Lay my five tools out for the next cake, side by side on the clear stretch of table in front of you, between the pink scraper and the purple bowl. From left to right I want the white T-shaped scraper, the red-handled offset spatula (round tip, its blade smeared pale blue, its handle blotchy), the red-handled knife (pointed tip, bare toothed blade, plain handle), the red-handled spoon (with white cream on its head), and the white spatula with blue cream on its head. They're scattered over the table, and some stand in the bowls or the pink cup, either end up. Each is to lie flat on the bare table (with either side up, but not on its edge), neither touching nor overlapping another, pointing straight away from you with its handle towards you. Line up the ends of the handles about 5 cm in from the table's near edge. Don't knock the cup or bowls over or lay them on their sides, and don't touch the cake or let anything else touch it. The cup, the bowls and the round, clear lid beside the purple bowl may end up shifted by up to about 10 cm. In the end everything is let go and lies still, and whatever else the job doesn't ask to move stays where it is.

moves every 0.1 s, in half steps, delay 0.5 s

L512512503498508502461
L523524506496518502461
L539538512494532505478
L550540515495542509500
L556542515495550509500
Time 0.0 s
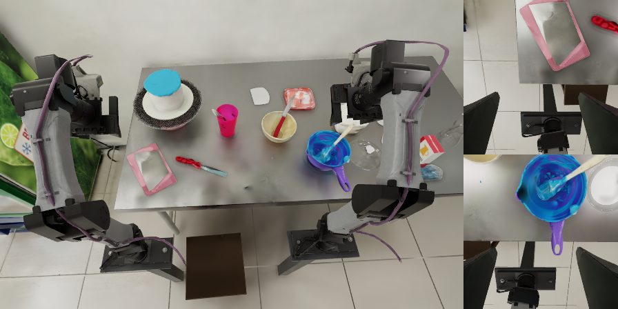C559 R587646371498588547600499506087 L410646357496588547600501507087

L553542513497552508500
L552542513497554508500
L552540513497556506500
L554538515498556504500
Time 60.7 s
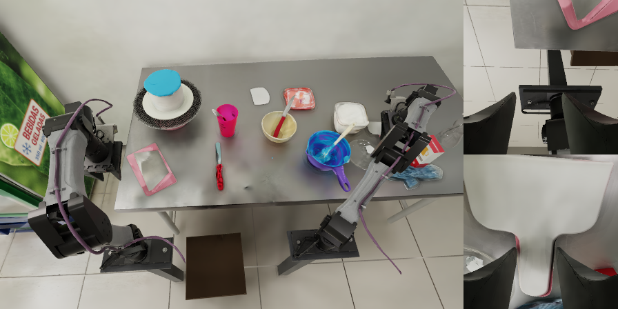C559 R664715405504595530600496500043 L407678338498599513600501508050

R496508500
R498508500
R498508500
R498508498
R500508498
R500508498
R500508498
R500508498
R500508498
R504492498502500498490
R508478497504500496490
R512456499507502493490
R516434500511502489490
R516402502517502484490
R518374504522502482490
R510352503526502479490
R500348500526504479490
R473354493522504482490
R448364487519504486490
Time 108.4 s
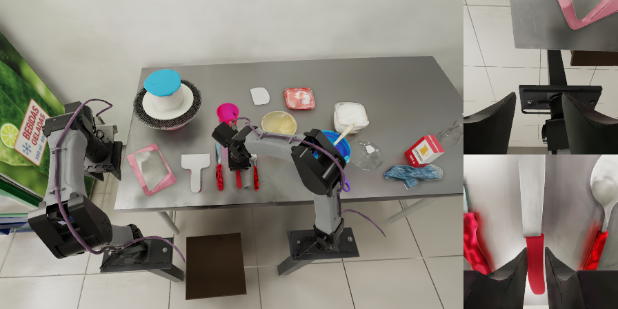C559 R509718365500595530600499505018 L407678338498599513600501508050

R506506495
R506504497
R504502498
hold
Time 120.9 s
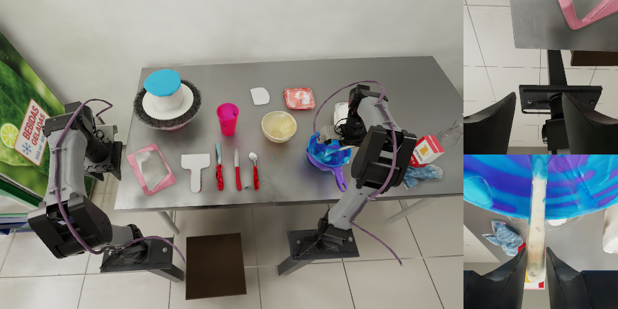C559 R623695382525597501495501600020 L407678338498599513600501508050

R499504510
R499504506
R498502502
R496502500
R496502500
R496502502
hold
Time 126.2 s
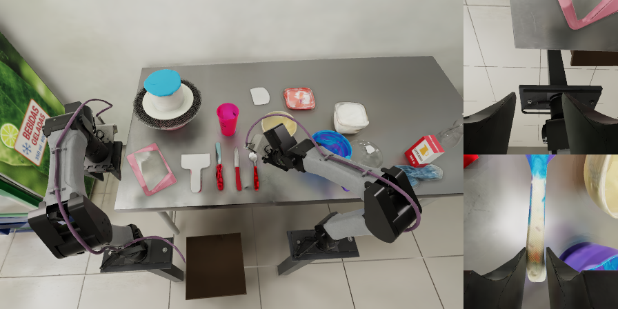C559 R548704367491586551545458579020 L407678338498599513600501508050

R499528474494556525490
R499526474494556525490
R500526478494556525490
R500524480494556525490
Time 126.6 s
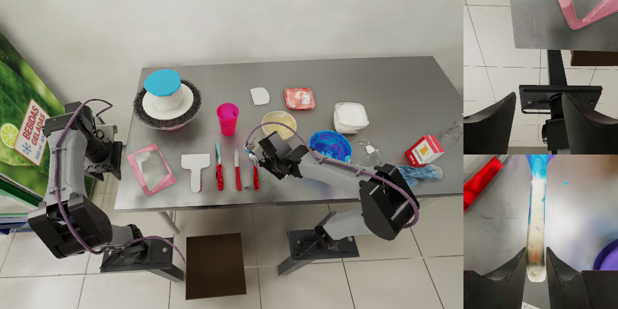C559 R545709361491587548567469568020 L407678338498599513600501508050

R499526486492554521490
R499528492490550517490
R502522496493540513490
R500514504495532511490
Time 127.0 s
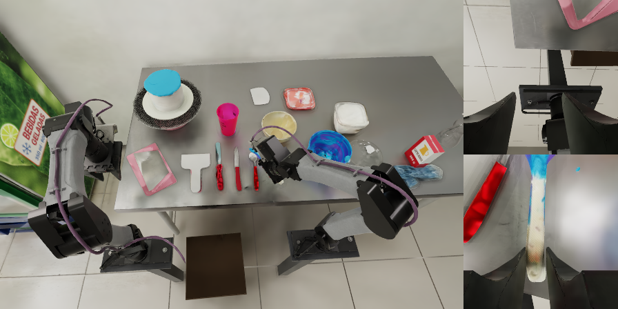C559 R543712358492588547585482550020 L407678338498599513600501508050

R499508510495528511490
R496508517495526511490
R492502521495526513490
R492494523499520510490
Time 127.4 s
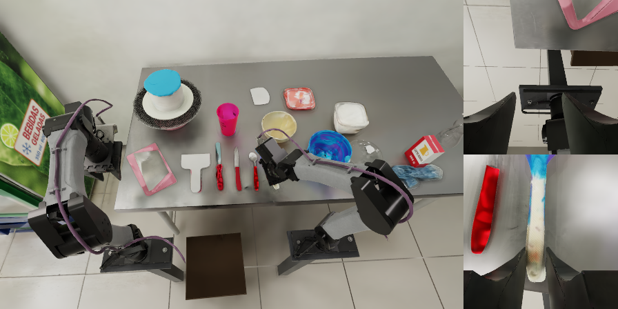C559 R541716355495590543595491530020 L407678338498599513600501508050

R496490518501514508490
R499490514503510506490
R501490512503508506490
R503490512502506504490
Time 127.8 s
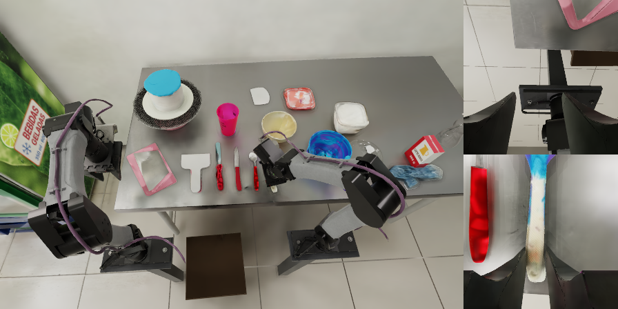C559 R541720355498592538598494519020 L407678338498599513600501508050

R503490512502506504490
R501490510502504504490
R501492506
R500494504
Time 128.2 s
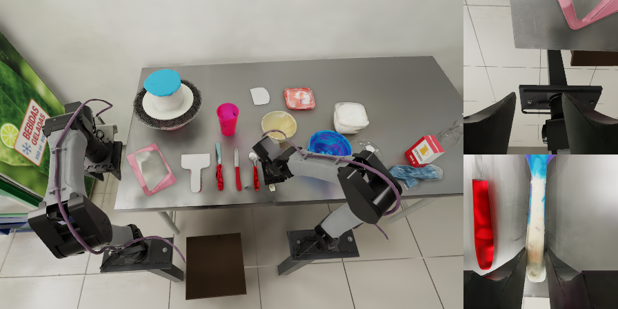C559 R540720356497593538599497515020 L407678338498599513600501508050

R498494502
R498494502
R498494502
R498494502
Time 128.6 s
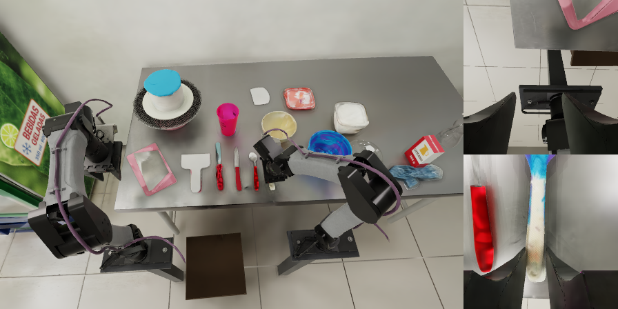C559 R540719357497592538599498513020 L407678338498599513600501508050

R498494502
R500496502
hold
hold
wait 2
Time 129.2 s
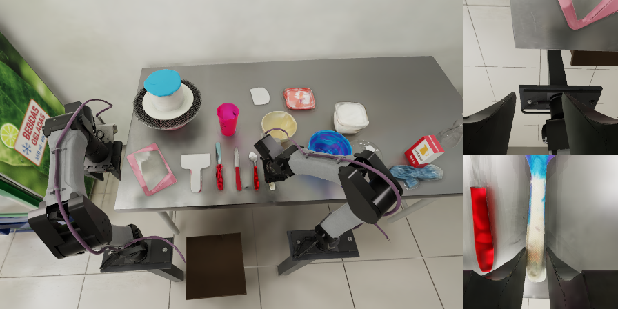C559 R540719357497592539599498513020 L407678338498599513600501508050

R502502498500500500529
R502502498500500500529
R502502498500500498524
R502504498
R502504498
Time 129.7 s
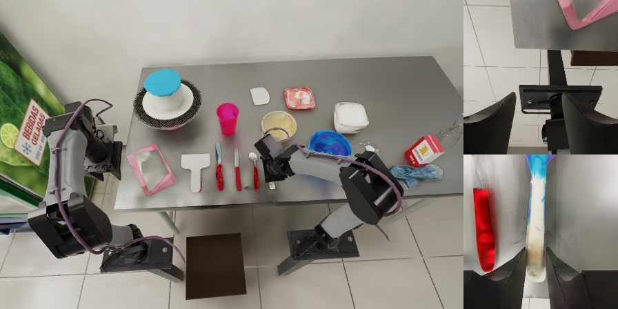C559 R540718358496592539599499512020 L407678338498599513600501508050

R502504498
hold
R496482504506500503500
R491462511511500509500
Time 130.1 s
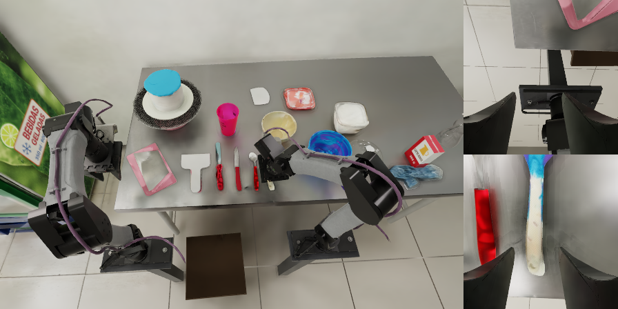C559 R540718358496592539599499512048 L407678338498599513600501508050

R490428519519500514500
R490406525524500520500
R503388530528502521500
R519380530528504519500
R549394527519504508500
R571410525510504499500
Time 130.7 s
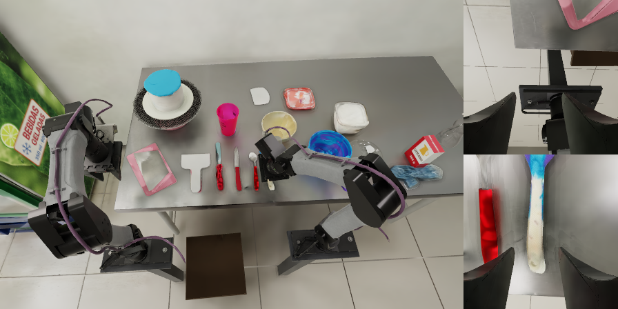C559 R539714358494590542599501512048 L407678338498599513600501508050

R580436518499502492500
R576452513493498491500
R569460509491496491500
R569460503489494491500
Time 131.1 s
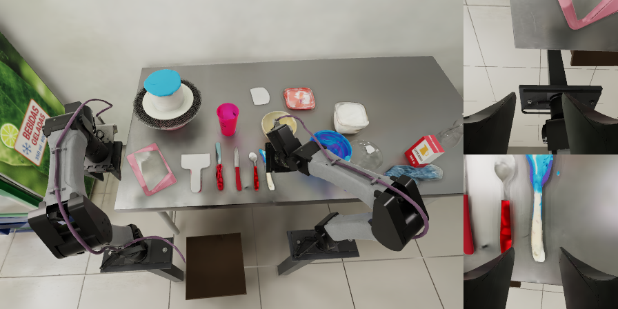C559 R543696363487583555599510509048 L407678338498599513600501508050

R568462497487494493500
R564464498487494495500
R560468492485494495500
R551474491486494497500
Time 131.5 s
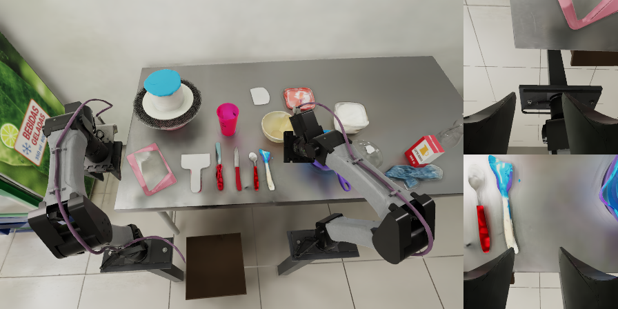C559 R559687364496585552600504501048 L407678338498599513600501508050

R543480492486494499500
R532486495490494501500
R524488496492492501500
R518490494492494503500
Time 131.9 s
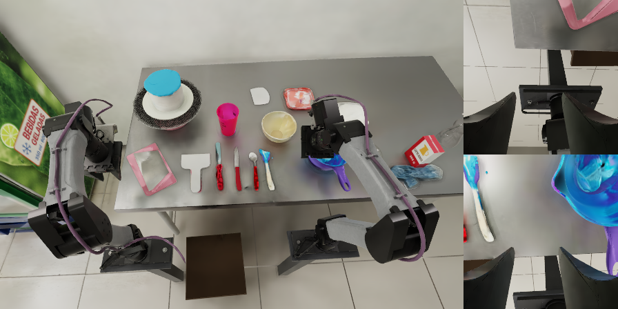C559 R572680362501590545600500498048 L407678338498599513600501508050

R516492496492494503500
R512494499494494503500
R510496499494494503500
R508494499494496503500
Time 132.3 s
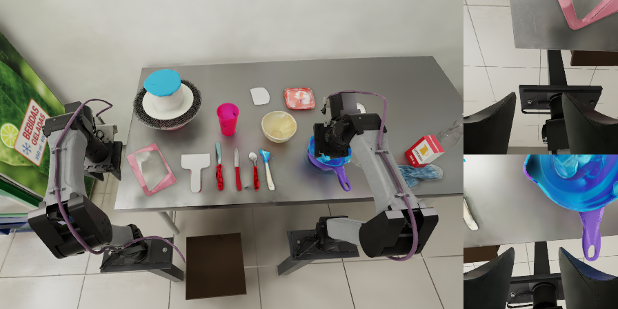C559 R580677359503592538600498497048 L407678338498599513600501508050

R510494499494496503500
R510496501494496503500
R504498502496496504500
R498500504496496504500
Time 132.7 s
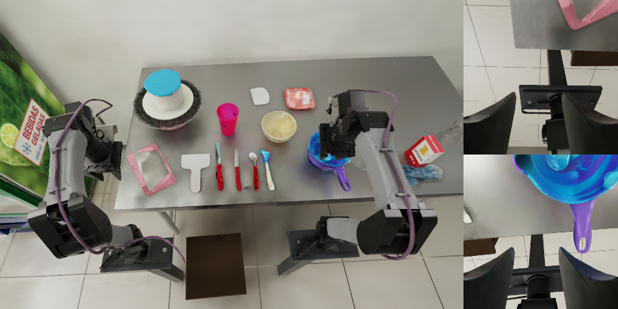C559 R582676358503593536600498497048 L407678338498599513600501508050

R497502506
R497502506
R497502506
R497502506
